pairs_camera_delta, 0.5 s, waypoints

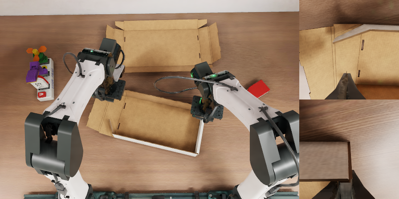R 193 64 879, 4 44 90, 97 19 -14, 9. L -131 -5 847, 1 38 92, 97 20 -10, 0. Camera 886, -1 -35 -94

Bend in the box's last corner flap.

R: position x=+0 y=+0 z=+0 grip=-9 | L: position x=+5 y=-53 z=+43 rotation rx=+0.5 ry=+0.5 rz=+1.5
